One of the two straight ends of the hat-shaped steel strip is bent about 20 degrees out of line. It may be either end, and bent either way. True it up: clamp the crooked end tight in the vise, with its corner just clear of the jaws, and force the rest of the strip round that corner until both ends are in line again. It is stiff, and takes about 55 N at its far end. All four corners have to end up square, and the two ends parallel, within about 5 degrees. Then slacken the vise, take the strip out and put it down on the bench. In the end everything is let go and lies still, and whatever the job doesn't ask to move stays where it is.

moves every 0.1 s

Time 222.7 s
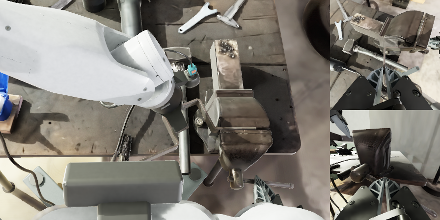C566 R575704299479515597598499521000e562640187 L526676326538591518544500410005e431585309

R467544502
R452533502
R443512500
R442495500
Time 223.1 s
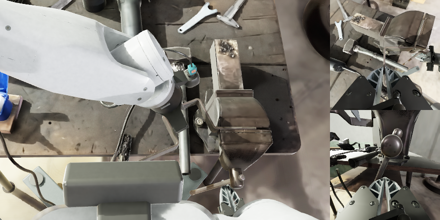C566 R557714299480515597598499521000e551646189 L526676326538591518544500410005e431585309

R451474500
R461462501
R476456502
R486454502
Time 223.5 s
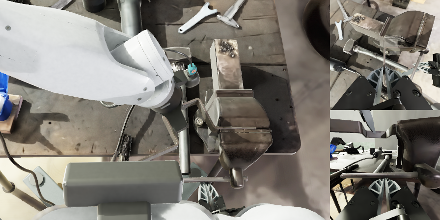C566 R545704298479516597598500521000e541637186 L526676326538591518544500410005e431585309

R498453503
R505454503e515466493
R514456505503500500500e524470494
R519460505503499500500
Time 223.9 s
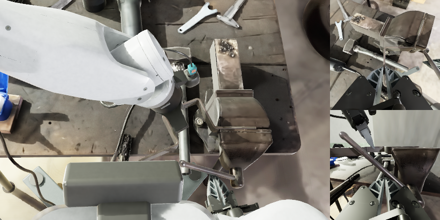C566 R548688298480517596598501520000e544623183 L526676327538591518544500410005e431585309

R513473505503499499500
R504484505503499499500
R501490505503500500500
R502491505503501500500
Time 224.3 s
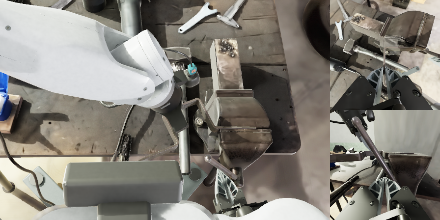C566 R550685298478517596598500522000e547620183 L526676327538591518544500410005e431585309

R502491505503501500500
R502491505503501500500
R502491505503501500500
R502491505503501500500
R502491505503501500500 L501500502500504500496
R502491505503501500500 L503500506500507500496
R502491505503501500500 L505500508500508500496
R502491505503501500500 L506500510500507499496
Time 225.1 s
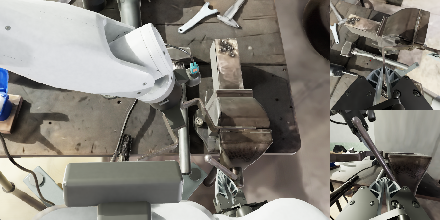C566 R550685298478517596598500522000e547620183 L527676327538591514535499407005e431586309

R502491505503501500500 L507500511500507499496
R502491505503501500500 L507500511501507499496
R502491505503501500500 L507500511501507499496
R502491505503501500500 L508500511501507498496e509495500
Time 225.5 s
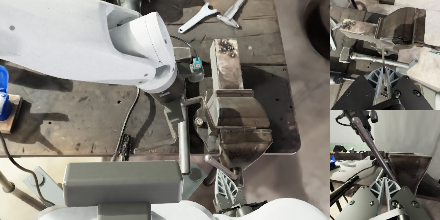C566 R550685298478517596598500522000e547620183 L528676330540591508523499403005e432588311

R502491505503501500500 L508500511501507498496e511493500
R502491505503501500500 L508500511501508499496
R502491505503501500500 L509500511501508499496
R502491505503501500500 L509500511501507499496
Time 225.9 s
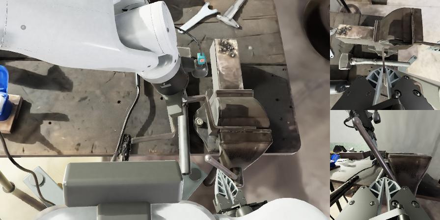C566 R550685298478517596598500522000e547620183 L530676332541591503511498401005e435586311

R502491505503501500500 L509500510501507499496
R502491505503501500500 L509500510501508498496e512497501
R502492505503501500500 L507500508502504498496e509496500
R502492505503501500500 L505500506
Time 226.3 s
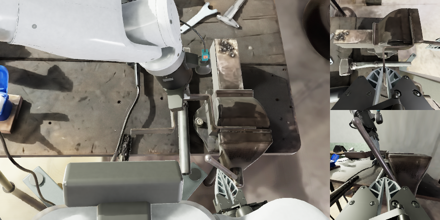C566 R550685298478517596598500522000e547620183 L532676334541591500503498400005e438585311

R502492505503501500500 L503500504
R502492505503501500500 L502500503501498499496
R502492505503501500500 L502500503
R502492505503501500500 L502500503
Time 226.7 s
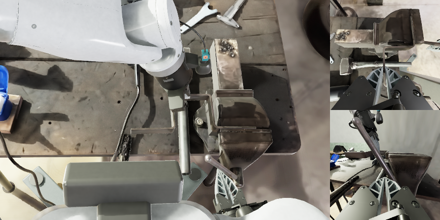C566 R549685298478517596598500522000e547620183 L532676334541591501505499400005e438585311

R502492505503501500500 L502500503
R502492505503501500500 L502500503
R502492505503501500500 L502500503
R502492505503501500500 L502500503
R502492505503501500500 L502500503
R502492505503501500500 L502500503
R502492505503501500500 L503500504501502499496
R502492505503501500500 L505500505501504499496
R502492505503501500500 L506500506501504499496
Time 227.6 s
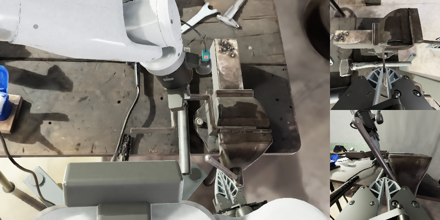C566 R549685298478517596598500522000e547620183 L532676334541591499502499400005e439585311

R502492505503501500500 L506500507501504499496
R502492505503501500500 L505500506
R502492505503501500500 L504500505
R502492505503501500500 L503500504501498498496
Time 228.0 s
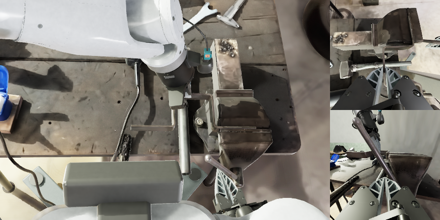C566 R549685298478517596598500522000e547620183 L532676334541591498498498400005e440585312

R502492505503501501500 L502500503501497498496
R502492505503501501500 L501500503
R502492505503501500500 L501500503
R502492505503501500500 L501500503
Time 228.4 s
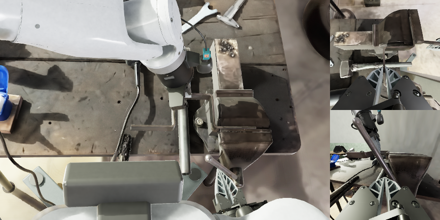C566 R549684298478517596598500522000e547620183 L533676334542591499501498400005e439586312

R502492505503501500500 L501500503
R502492505503501500500 L501500503
R502492505503501500500 L501500503
R502492505503501500500 L501500503
R502492505 L501500503
R494508504 L501500503
R485524504 L501500503
R493542503 L501500503
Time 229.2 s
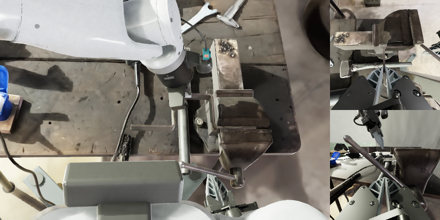C566 R546692298478515596597500522000e546627184 L533676334542591499501498400005e439586312

R505549503 L501500503
R523546504 L501500503
R537540505 L501500503
R533522497 L501500503
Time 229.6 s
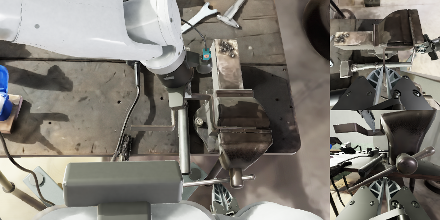C566 R555709298480514597598501520000e551641187 L533676334542591499501498400005e439586312

R523508488 L501500503
R507499478 L501500503
R496498471 L501500504
R495499480 L501500504
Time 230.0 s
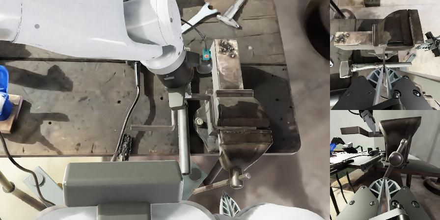C566 R558709290479513597598499521000e554638186 L533676334542591499501498400005e439586312

R499502492e492497499 L501500504
Re494501500 L501500504
L501500504
L501500504
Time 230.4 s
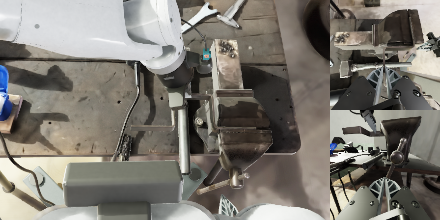C566 R558709289479514597598500521000e553637186 L533676334542591499501498400005e439586312

L501500504
L501500504
L501500504
L501500504
L501500504
R490492502 L501500502
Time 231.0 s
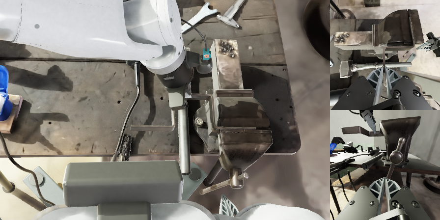C566 R557709289479514597598500521000e552637186 L533676334542591499501498400005e439586312

R480484505 L500500501500500500496
R484487514
R494494521
R503501523
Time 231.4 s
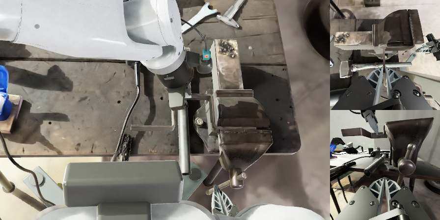C566 R553706295479515597598500521000e549638186 L533676334542591499501498400005e439586312

R508507520
R527510512
R542509505
R543497502
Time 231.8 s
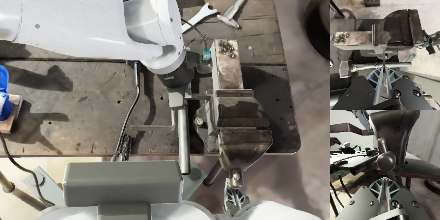C566 R564709299479514597598501521000e556643188 L533676334542591499500498400005e439586312

R544483503e523493500
R528468502e513483496
R519459502
R501456501 L500500500
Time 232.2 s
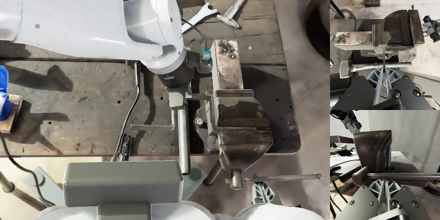C566 R575698299480515597598500521000e561636186 L533676334542591499500498400005e439585311

R488456501
R473462500 L500491499
R463472499 L500482499
R458489498 L496462503500501500496
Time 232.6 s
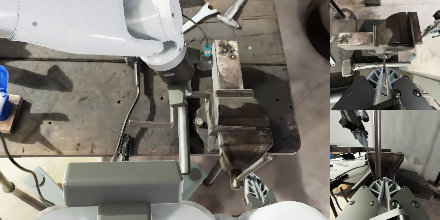C566 R564686299479514597598499521000e554627184 L531672334541591498500498400005e438583310

R458502498 L492448506500502499496e493473481
R464518499 L476466519501504499496
R473528499 L458492529501506500496
R488537500 L449508532499504501496
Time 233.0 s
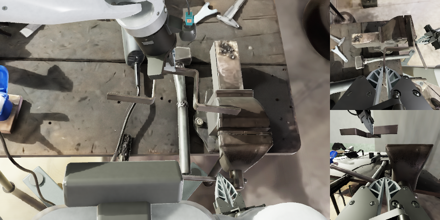C566 R551694298479514597598499522000e545631184 L519662343541591497493499400005e432578305

R499541501 L451509531499505500496
R515538501 L451511530499505500496
R525533501 L450511531499505500496
R517517488 L451511530499505500496
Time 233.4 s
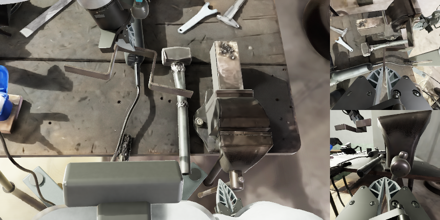C566 R556707298479514597598500521000e548641187 L501665354540591493484499401005e427582305

R503504474 L451512531499504500496e488520506
R498501464 L453516530499505500496e491523509
R500503461 L455520529499505499496
R500503476 L461532524499504500496
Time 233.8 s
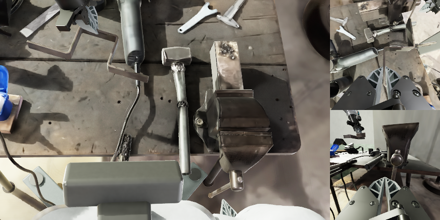C566 R558708285479513597598499521000e549636185 L479673369539592490476500403005e423591309

R499503491e490498500 L466543521499503500496
Re488503501 L479553511498503500496
L488558505
L497555499
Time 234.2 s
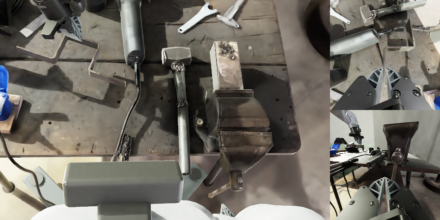C566 R557708284479514597598500521000e546635185 L471690374538592489473500404005e424602313

L500549496
L503537496
L503529496
Re492503501 L503521497
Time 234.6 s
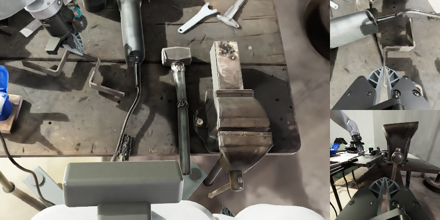C566 R557708284479514597598500521000e546635185 L470706374538592489473499404005e427611316

Re491503501 L503516496
R502499501 L503508497
R501500500 L503503498
L503502498
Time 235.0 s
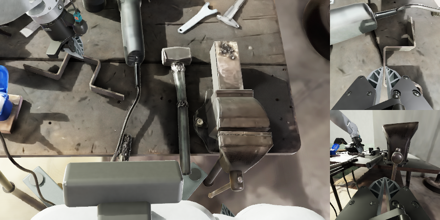C566 R557708284479514597598500521000e545636185 L470710374538592488473499404005e427614316

L503501497
L503501497
L503501497
L503501497
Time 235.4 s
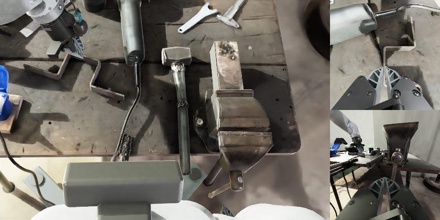C566 R557708284479514597598500521000e544636186 L470710374538592488473499404005e428614316

L502501497
L502501498
L501500499
L501500500500500500520
L500500501500500500520
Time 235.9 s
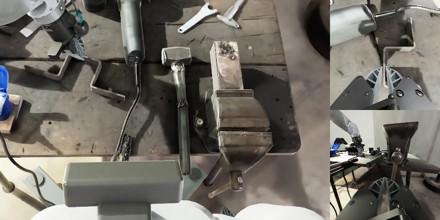C566 R557708284479514597598500521000e544636186 L471710374538591488473498404015e427613316

L493481504500500500515
L486462507
L483444511502491500500
L484437510502483500500
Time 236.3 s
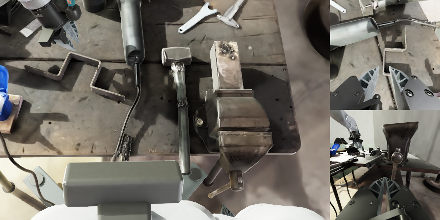C566 R557708284479514597598500521000e544636186 L466695375539592490481497402023e424606314

L490458507502489500500
L496484505
hold
L498499501
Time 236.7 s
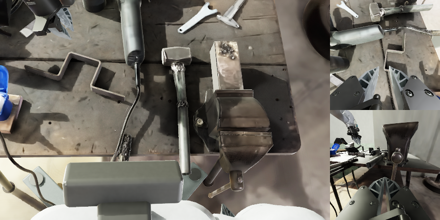C566 R557708284479514597598500521000e544636186 L465688376539592493486498401023e421601311

L498499502
L498499502
L498499502
hold
hold
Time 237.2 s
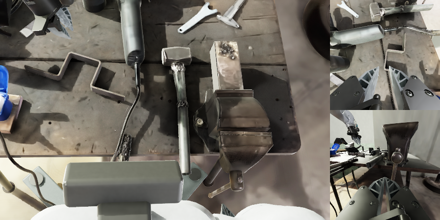C566 R557708284479514597598500521000e544636186 L465688376539592493487498401023e421601311

hold
hold
hold
hold
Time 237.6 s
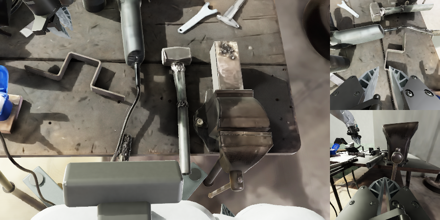C566 R557708284479514597598500521000e544636186 L465688376539592493487499401023e421601311

hold
hold
hold
hold
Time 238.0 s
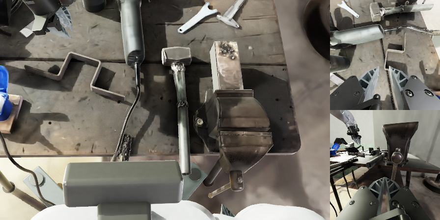C566 R557708284479514597598500521000e544636186 L465688376539592493487499401023e421601311

hold
hold
hold
hold
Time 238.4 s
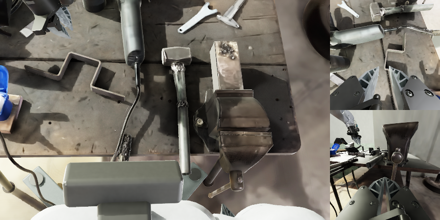C566 R557708284479514597598500521000e544636186 L465688376539592493487499401023e421601311

done
